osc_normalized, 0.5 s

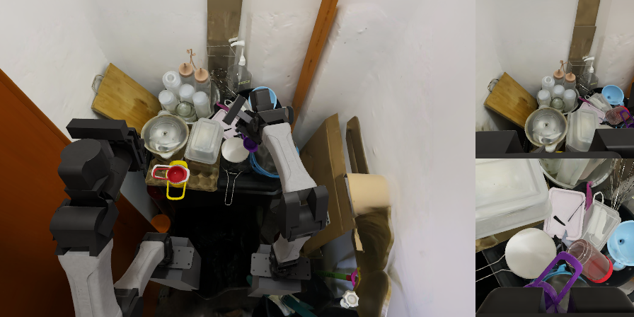R 391 -82 253, 47 31 -83, 84 -44 31, 1. L 186 210 480, 96 6 -26, 6 -100 0, 26. Camera -130 -50 992, 50 3 -87, 8 -100 2

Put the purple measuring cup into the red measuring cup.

[-0.327, 0.181, -0.089, -0.117, 0.030, 0.267, 1.00, 0.000, 0.000, 0.000, 0.000, 0.000, 0.000, 0.32]
